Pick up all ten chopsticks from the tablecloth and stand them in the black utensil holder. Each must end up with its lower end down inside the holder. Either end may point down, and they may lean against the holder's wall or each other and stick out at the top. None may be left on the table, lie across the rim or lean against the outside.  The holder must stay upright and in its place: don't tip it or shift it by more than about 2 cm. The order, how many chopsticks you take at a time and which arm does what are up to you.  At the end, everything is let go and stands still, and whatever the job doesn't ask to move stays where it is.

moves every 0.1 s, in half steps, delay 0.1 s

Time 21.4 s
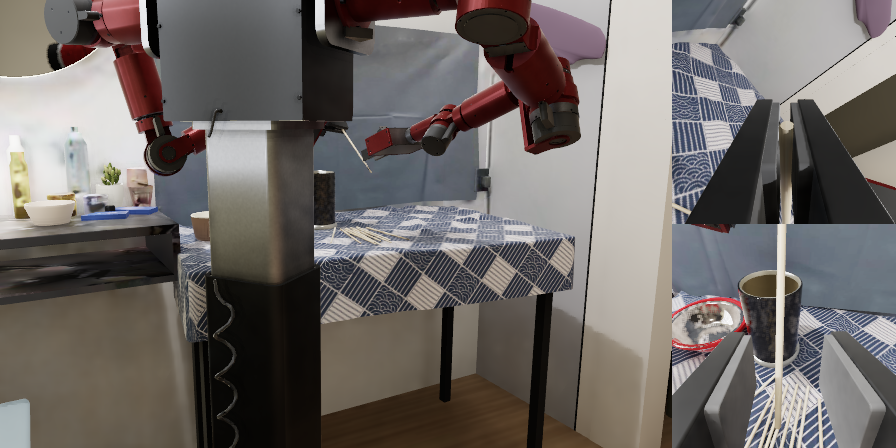C511 R523523612441534573578500563030e596484502 L506503638587520545545430445004e398520568

L477472530526506526500
L478470528527506524500
L477470530526506526500
L477472530526506526500
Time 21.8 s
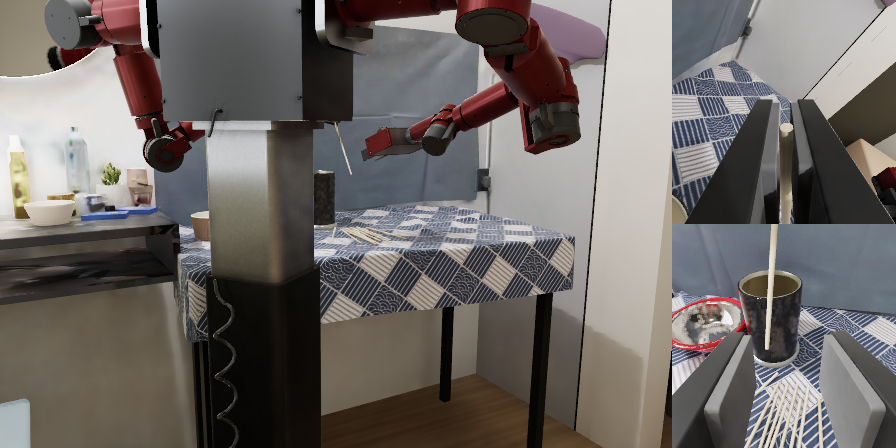C511 R523523612441534573578500563030e596484502 L501497644584529545554452431004e394514582

L477470530529506525500
L477472530526506526500
L477472530526506526500e474452563
L477470530527506524500
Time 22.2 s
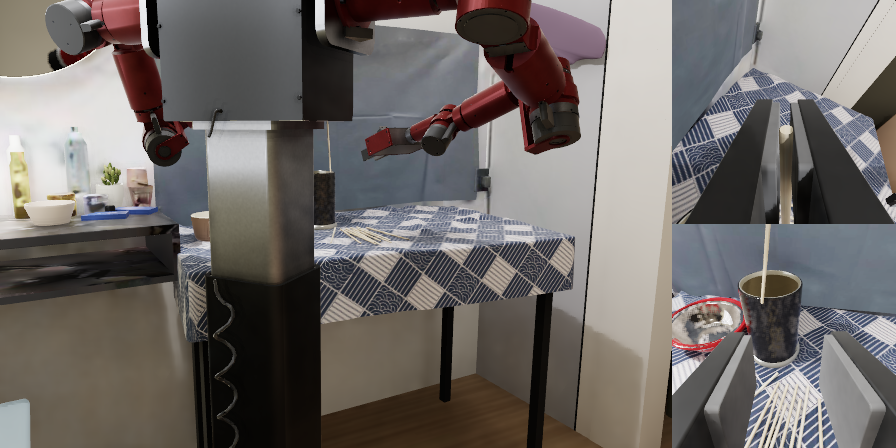C511 R523522612441534573578500563030e596484502 L496492650580536548557477421004e389506594

L475472529526506526500
L477472530526506526500
L486494518515504515500
L495518507
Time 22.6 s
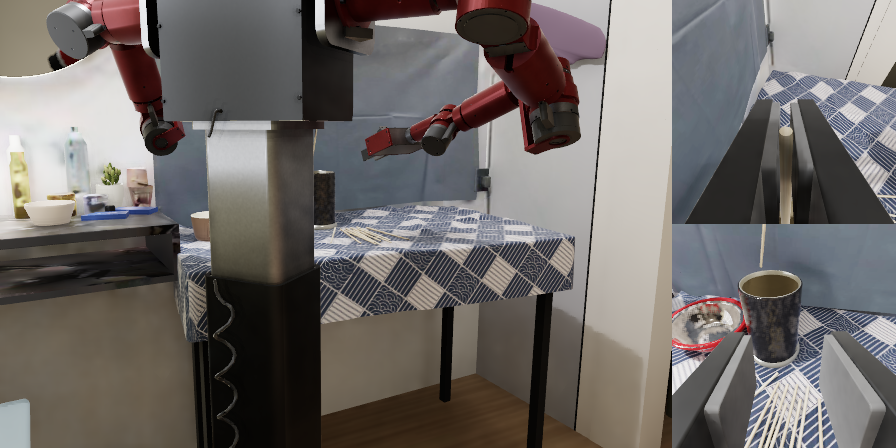C511 R523522612441534573578500563030e596484502 L492488655576541551556500417004e385499603

L497528501
L497528501
L497530501
L497530501
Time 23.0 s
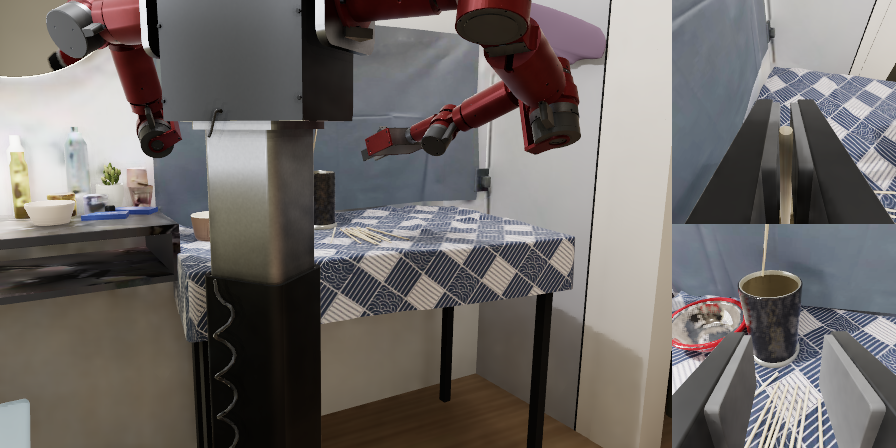C511 R523522612441534573578500563030e596484502 L492493655576541551556500417004e384500602

L497530501
L498520499
L498520499
L497524501
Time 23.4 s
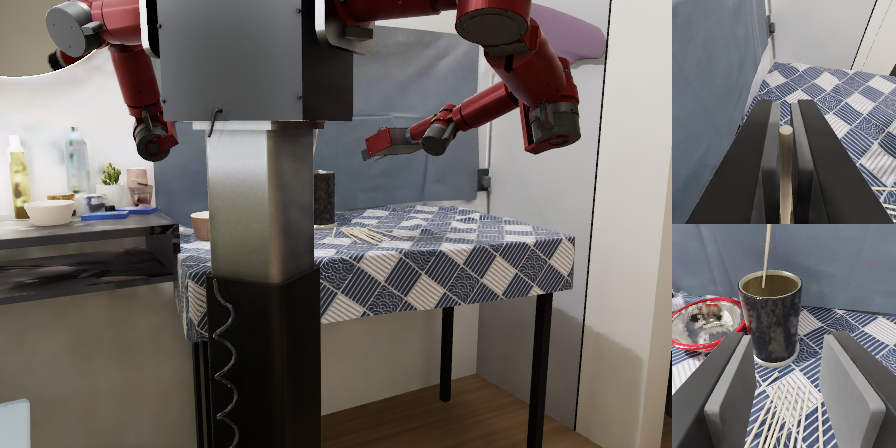C511 R523522612441534573578500563030e596484502 L492499655576541551556500417004e382503599

L497528501
L497530501
L498530499
L498528499
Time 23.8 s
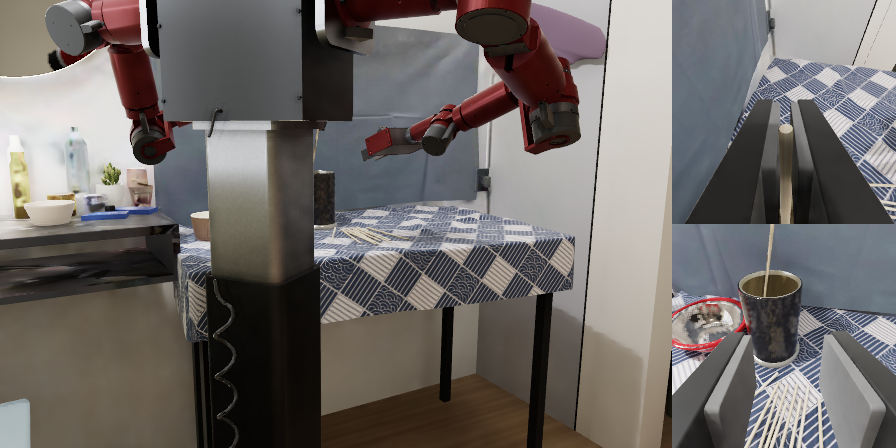C511 R523522612441534573578500563030e596484502 L491505655576541551556500417004e381506597

L497528501
L497520501
L498520499
L500526500
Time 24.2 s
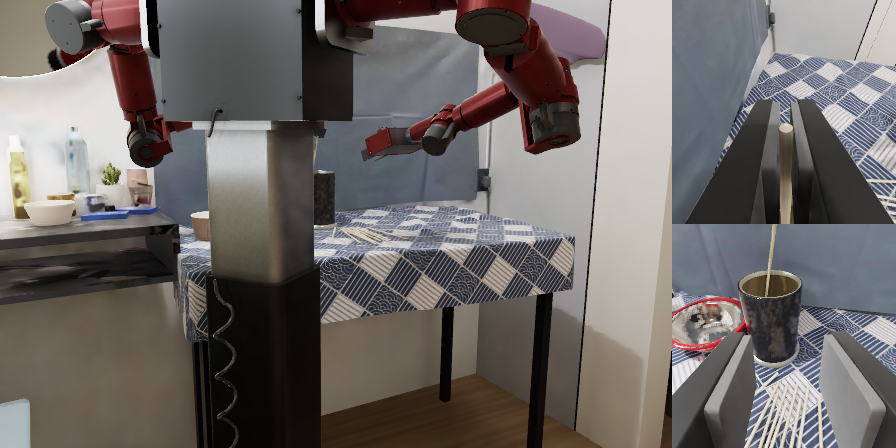C511 R523522612441534573578500563030e596484502 L491509656576541551556500417004e380508595

L498528499
L497528501
L497530501
L498528499
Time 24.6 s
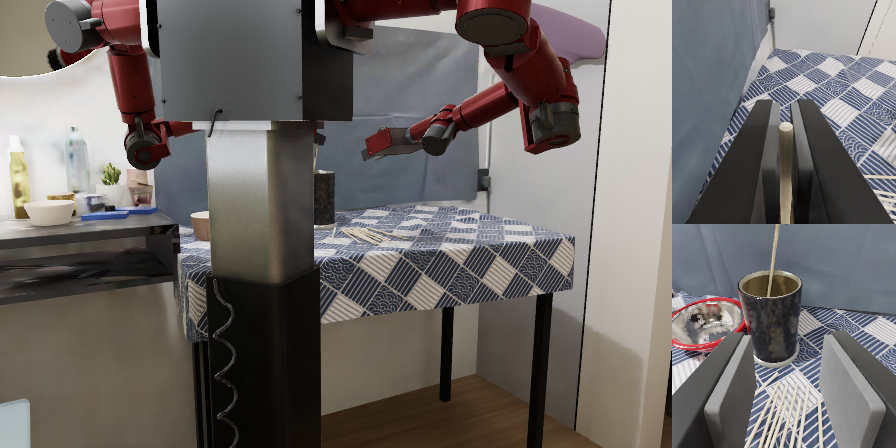C511 R523522612441534573578500563030e596484502 L491516656576541551556500417004e379510592

L498528499
L498520499
L498520499
L499524502
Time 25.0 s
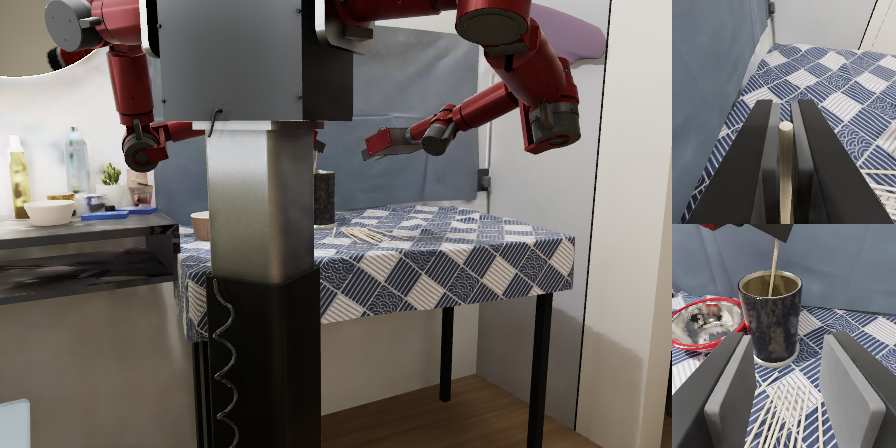C511 R523522612441534573578500563030e596484502 L490520656576541551556500417004e379512590

L499528502
L498528499
L498528499
L497528501
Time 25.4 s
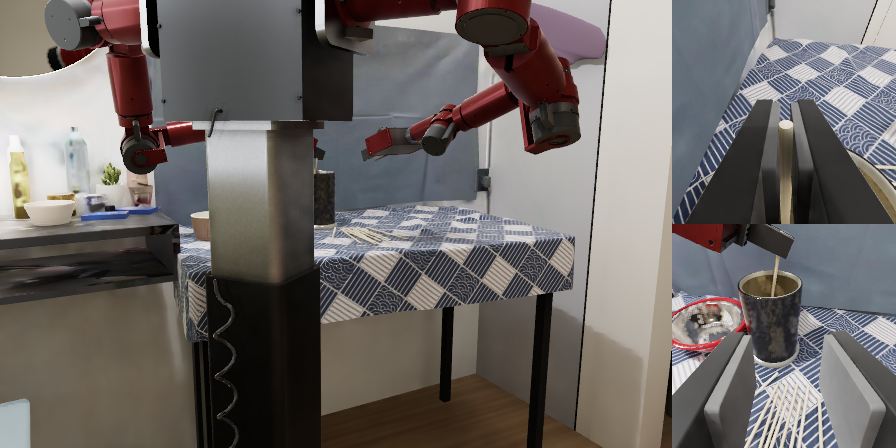C511 R523522612441534573578500563030e596484502 L490526656576541551556500417004e378513588

L497528501
L498520499
L500508500500500500518
L500502500500500500518
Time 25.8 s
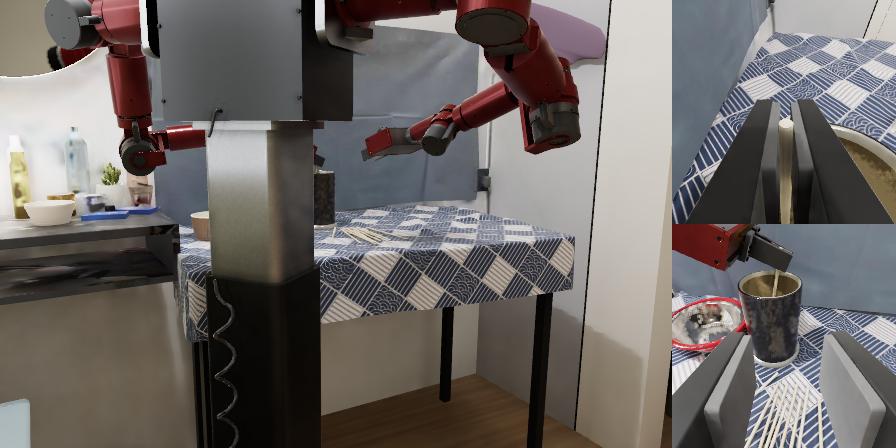C511 R523522612441534573578500563030e596484502 L490530656576541551556500417015e378514586

L500500500500500500506
hold
hold
hold
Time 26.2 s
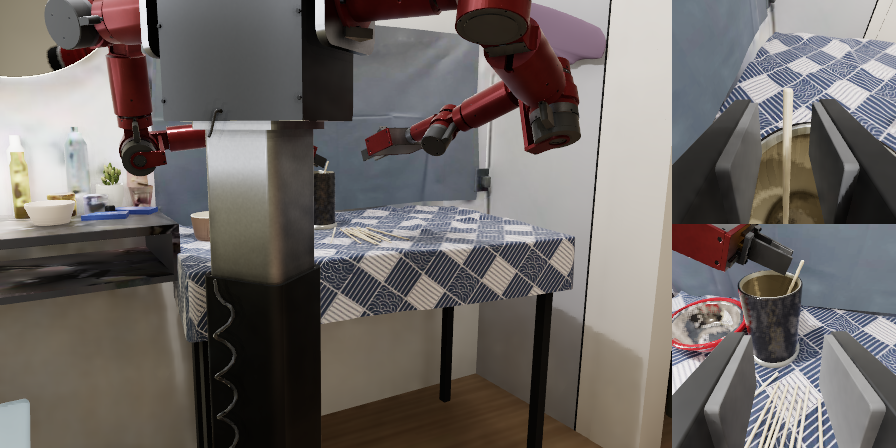C511 R523522612441534573578500563030e596484502 L490530656576541551556500417022e378514587

L509484484487502490518
L515468469475506481518
L516464467473506480500
L518466466472504480500
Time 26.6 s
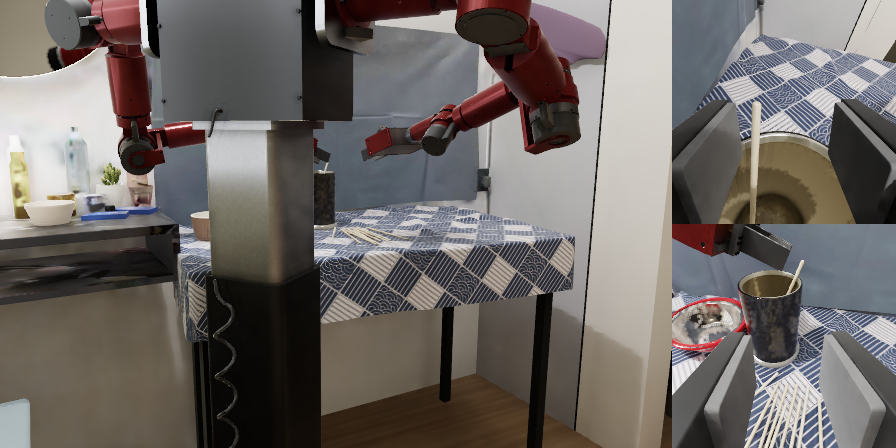C511 R523522612441534573578500563030e596484502 L493525650582539542552480417041e377513589

L519464465472506478500
L519466465472506480500e488488514
L518470466473506480500
L517470464473506480500
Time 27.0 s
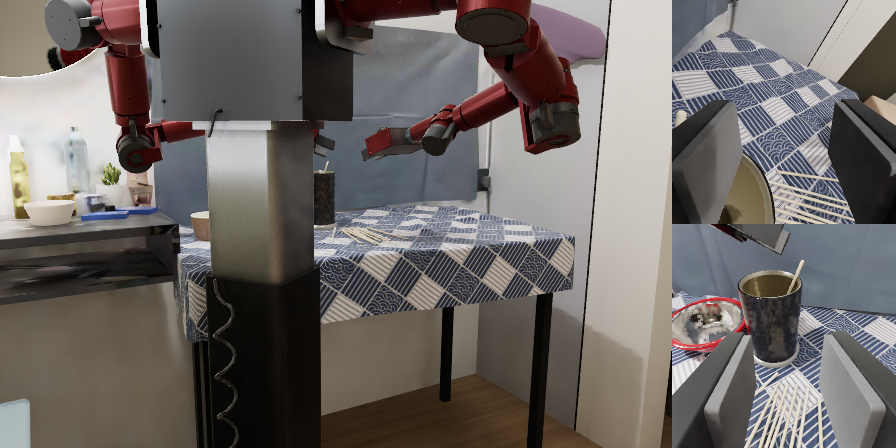C511 R523522612441534573578500563030e596484502 L497518642590533530543454422040e375511591

L518470462472504480500
L520470463472506480500
L520472461472506480500
L520470463473506480500
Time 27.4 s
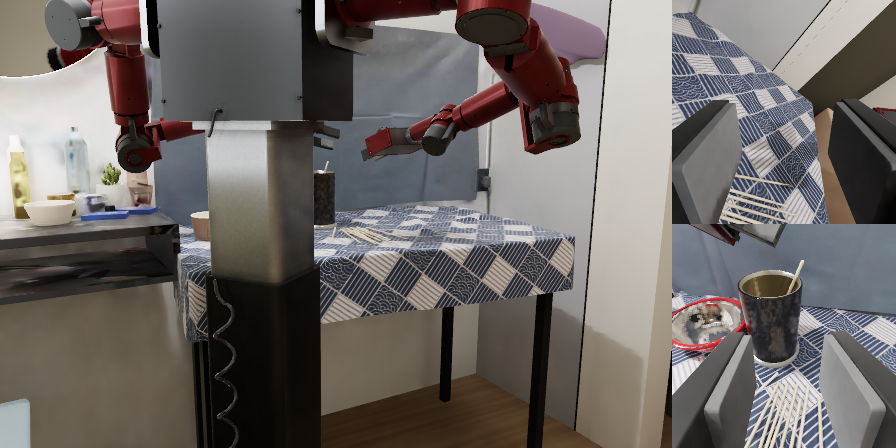C511 R523522612441534573578500563030e596484502 L501512635595525521532435432040e375511591

L520472461472506480500
L520472463472506480500
L511486479483502489500
L502498496
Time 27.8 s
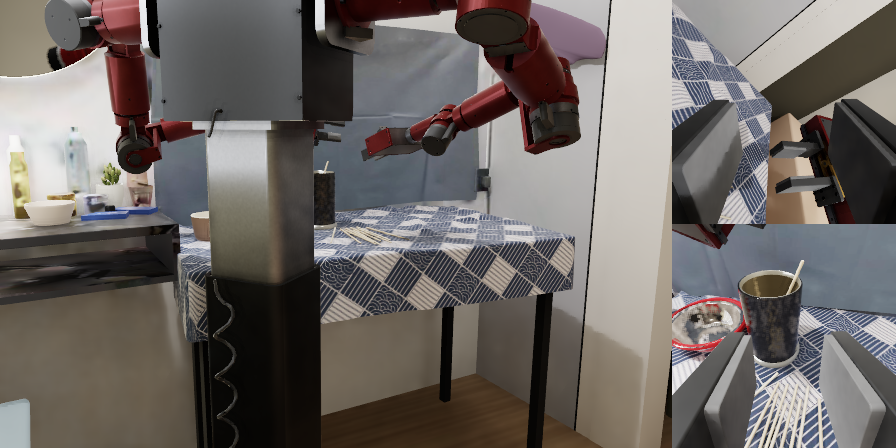C511 R523522612441534573578500563030e596484502 L505506627598514513519418446040e376512590

hold
hold
hold
R500510500496502498500e497502501
R498532499491506496500e490508504
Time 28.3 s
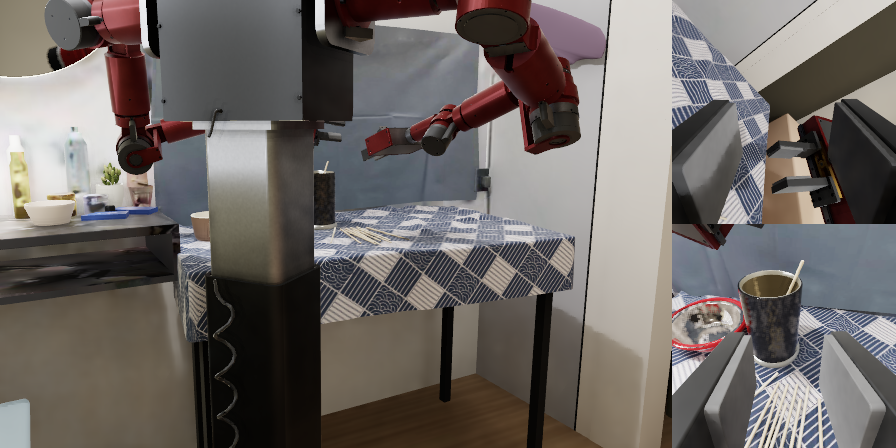C511 R523523612442535573578500562030e595484502 L505506627598514513519418446040e376513589

R494560498484510491500e478516506
R492582493475516488500e468522509
R490596483471518486500e460528507
R487600473469518485500e454530507
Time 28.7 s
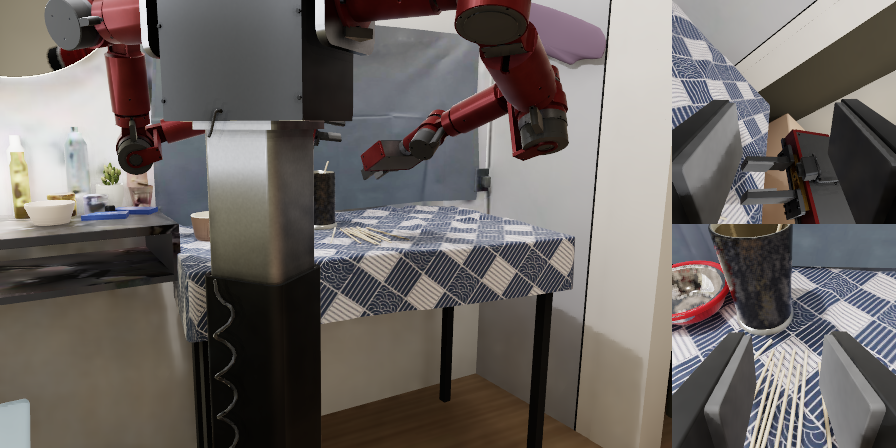C511 R523541610455553572585502552030e589488503 L505506627598514513519418446040e376513589

R490600461466520484500e452530506
R487592452466518482500e451528504
R488580450470516483500e454526503
R489564452475512488500e461520501
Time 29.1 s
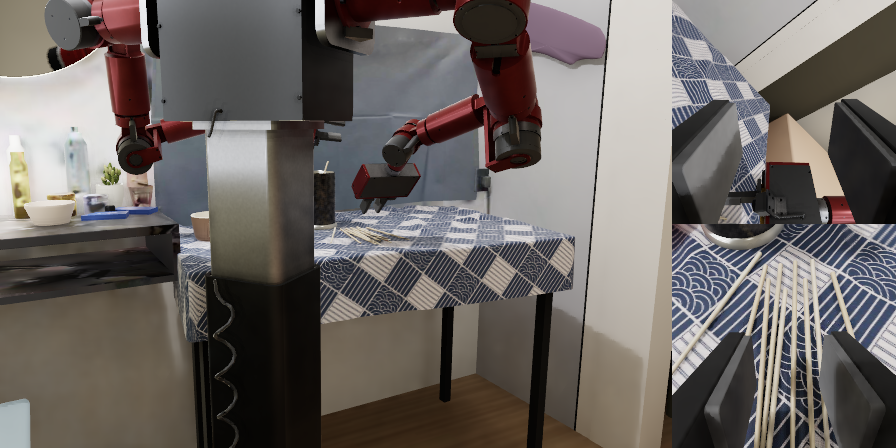C511 R522562601474575560592501538030e580494504 L505506627598514513519418446040e376513589

R491546459480508490500e470516499
R493524475489506495500e481510499
R495508491e494504500
hold
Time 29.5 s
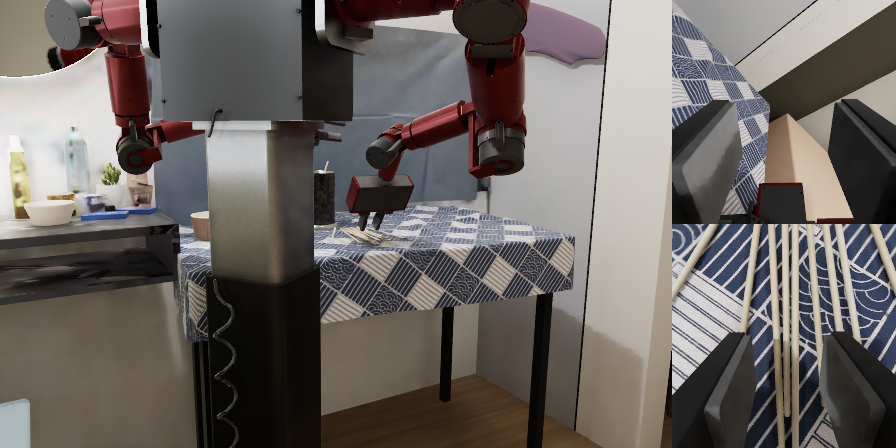C511 R521568595480582554594500534030e575496504 L505506627598514513519418446040e376513589

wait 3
R497510503500500500495
R495518507500500500495
R495518507
R495516507
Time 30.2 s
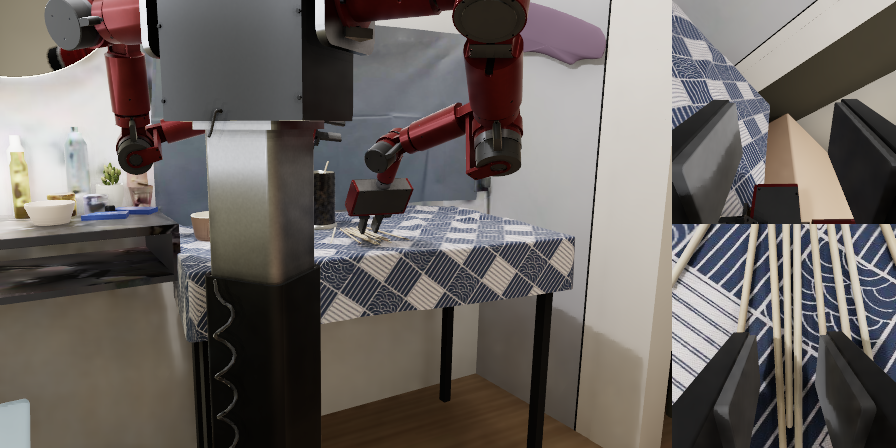C511 R521571596480582554594500534026e573497504 L505506627598514513519418446040e376513589

R495514507
R498508504
R499508502
R500512500e486512492
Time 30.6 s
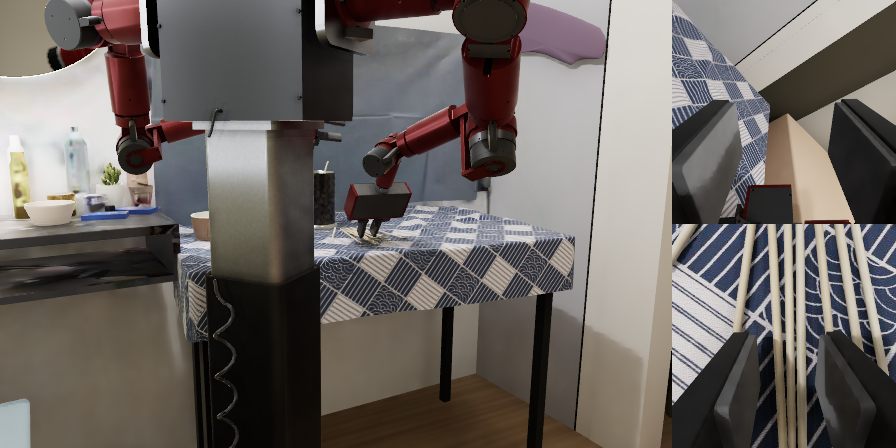C511 R520573597480582554594500534026e571498504 L505506627598514513519418446040e376513589

R498508499e488512493
R496506498
R500506500
R500504500500500500495
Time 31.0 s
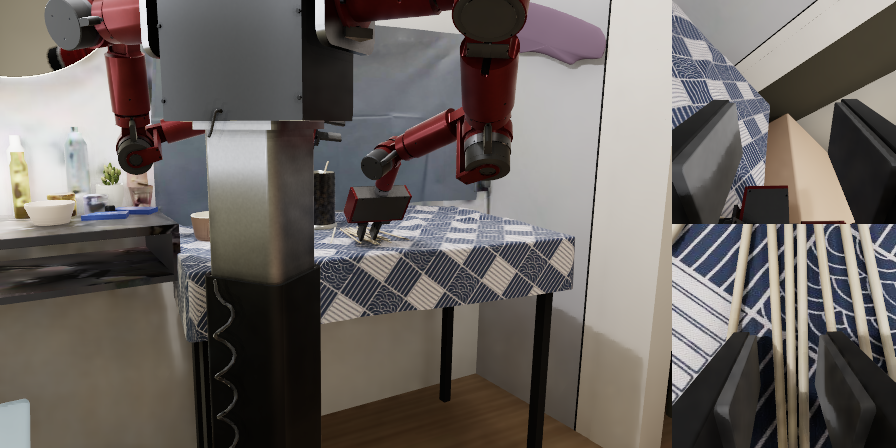C511 R520575597480582554594500534026e569499503 L505506627598514513519418446040e376513589

R500502500500500500495
R500500500500500500490
R500500500
R500500500500500500506
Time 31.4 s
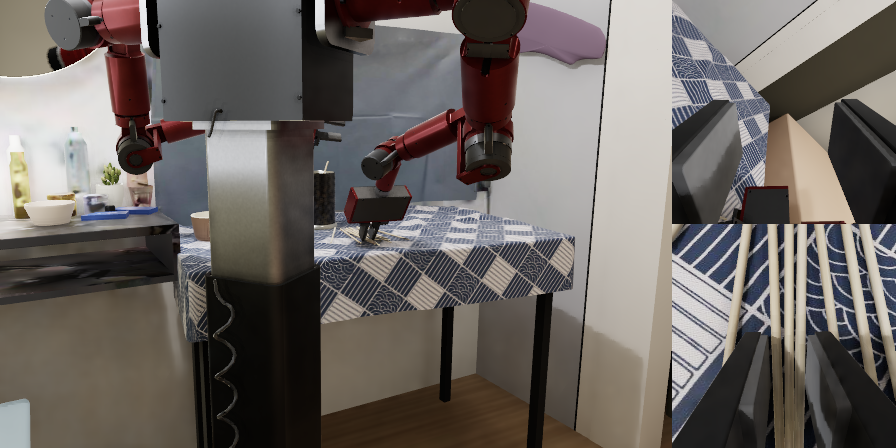C511 R520575597480582554594501534015e570499503 L505506627598514513519418446040e376513589

R498498499500500500508
hold
hold
hold
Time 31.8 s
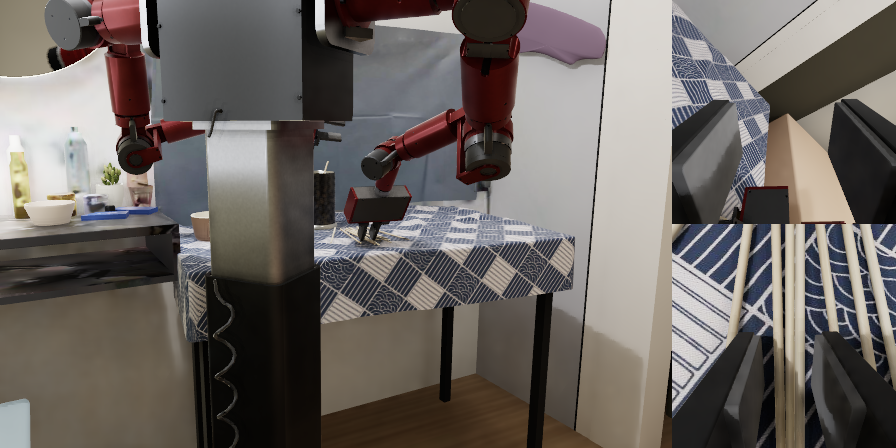C511 R520575597480582554594500534022e569499503 L505506627598514513519418446040e376513589

R501500503
R501502503
R499502502501498498495
R500500500501498498495
R500500500500500500490
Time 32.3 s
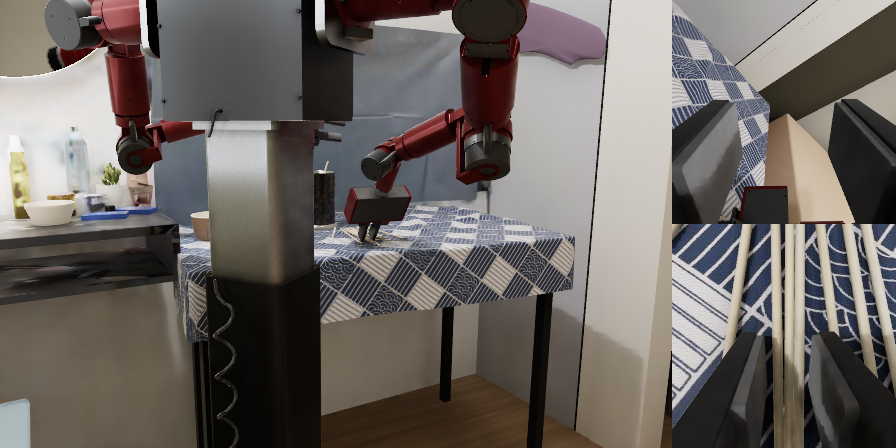C511 R520575597480582554594500534019e569499503 L505506627598514513519418446040e376513589

R500500500500502500491
R500500500500500500494
R500500500500500500495
R502500501500500500495
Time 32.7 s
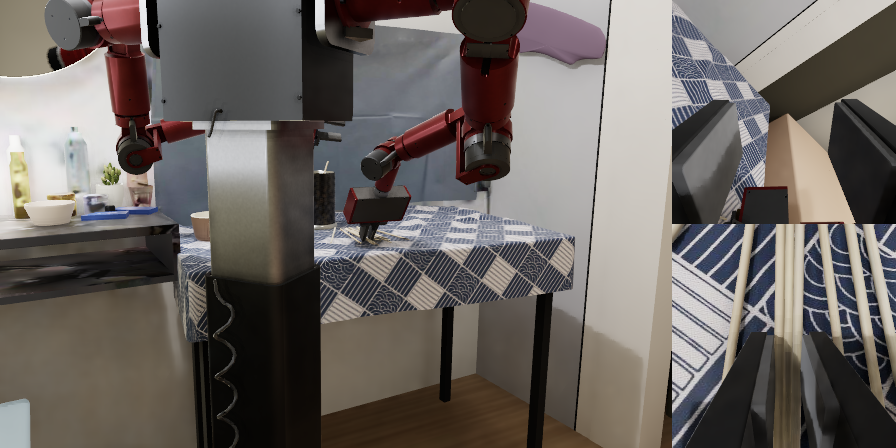C511 R520575597481582554594500534011e569499503 L505506627598514513519418446040e376513589

R500502500500500500495
R502500501500500500495
R498478499499500502505
R500458500
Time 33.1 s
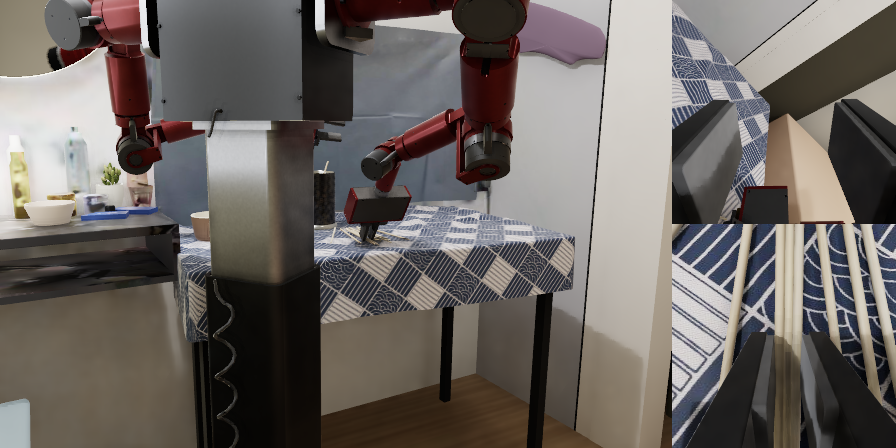C511 R520573597480582554594500534011e570499504 L505506627598514513519418446040e376513589

R501472503
R501494503
hold
hold
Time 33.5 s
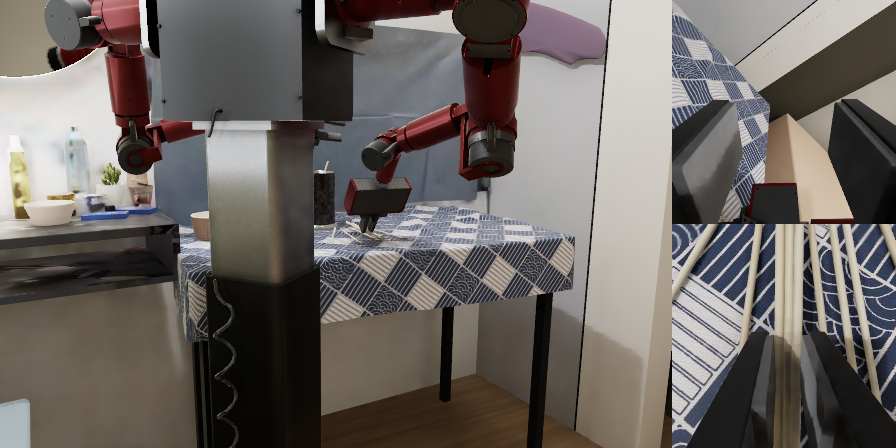C511 R520570597480582554594500534011e573498503 L505506627598514513519418446040e376513589

R498478495510500502500
R495458491519500506500
R496458488520500508500
R495456487520500508500
R495456487520502508500
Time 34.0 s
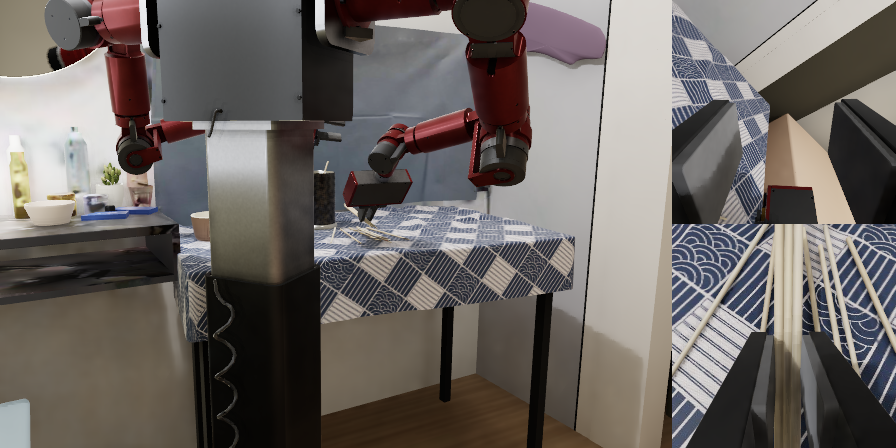C511 R518559595476571567594499534011e578503496 L505506627598514513519418446040e376513589

R495456487520502508500
R493458486520500508500
R494458489520500508500
R494456489520500508500
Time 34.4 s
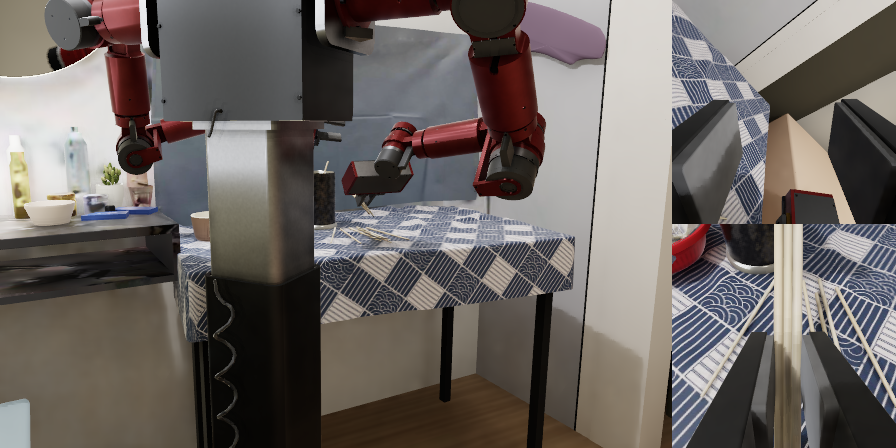C511 R516548593472557578594499534011e580509487 L505506627598514513519418446040e376513589

R493456491522500509500
R492454493522502509500
R490450494520502508500
R487452499515500506500
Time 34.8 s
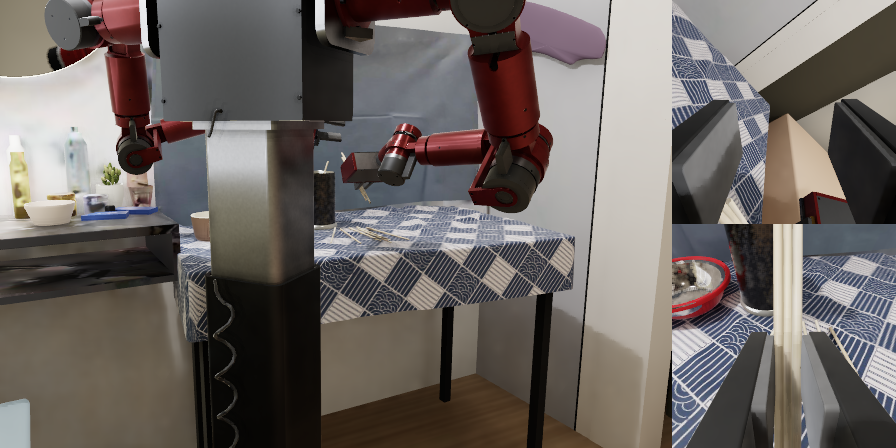C511 R515537592470540587594499533011e579513480 L505506627598514513519418446040e376513589

R487454505509500504500
R486452518507500503500
R485454526
R484460534
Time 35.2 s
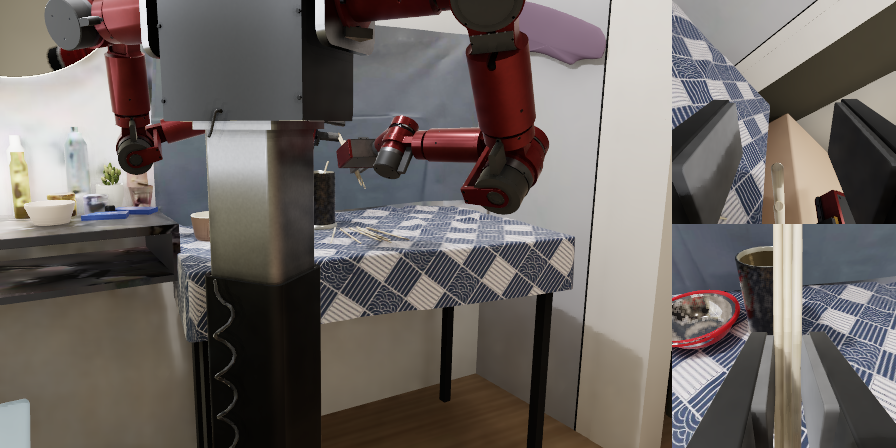C511 R512527595469535588594500533011e577513482 L505506627598514513519418446040e376513589

R483464541
R484464543
R483462547
R489476528
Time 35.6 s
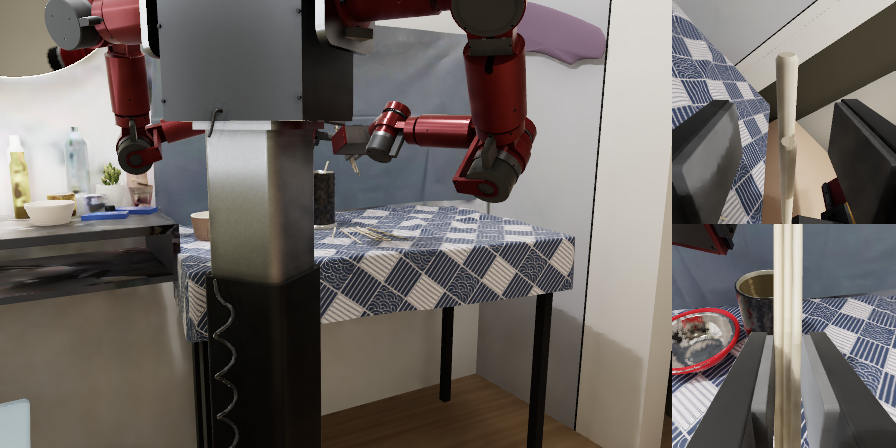C511 R509520605469535588594500533011e575509490 L505506627598514513519418446040e376513589

R495492507
hold
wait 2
L500500500500500500495
L500500500500500500495
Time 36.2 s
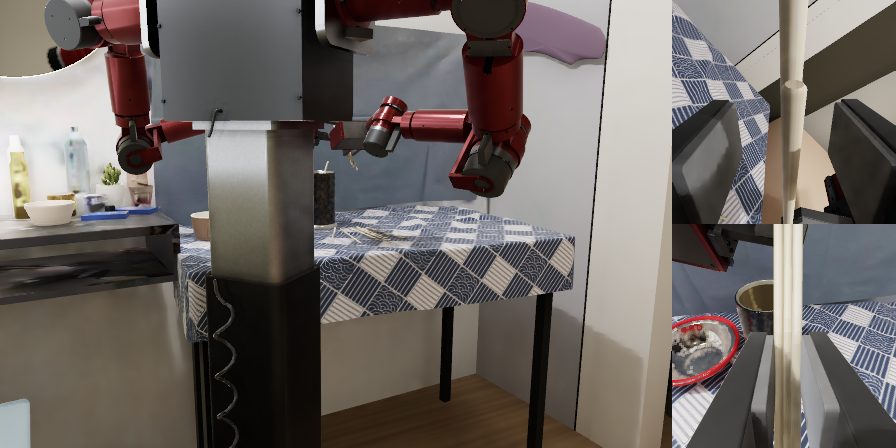C511 R508519606469535588594500533011e574507493 L505506627598514513519418446039e376513589

L500500500500500500490
L500500500500500500490
L500500500500500500490
L500500500500500500490
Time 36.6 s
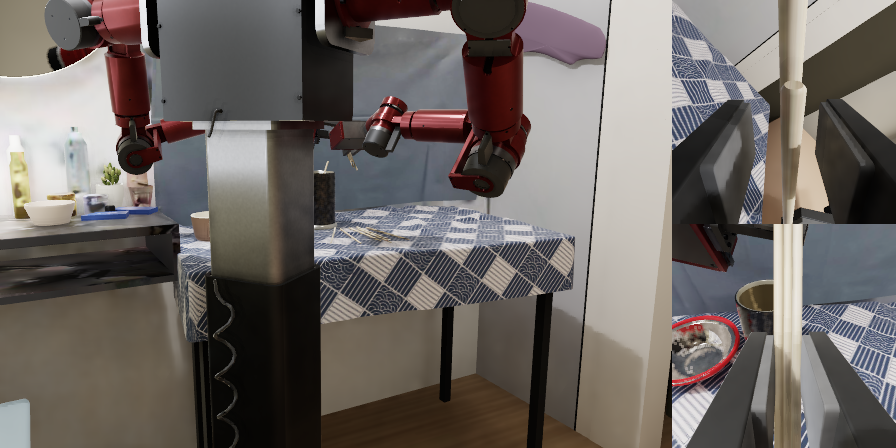C511 R508519606469535588594500533011e574507493 L505506627598514513519418446023e376513589

L500500500500500500490
L500500500500500500490
L500500500500500500492
L500500500500500500494
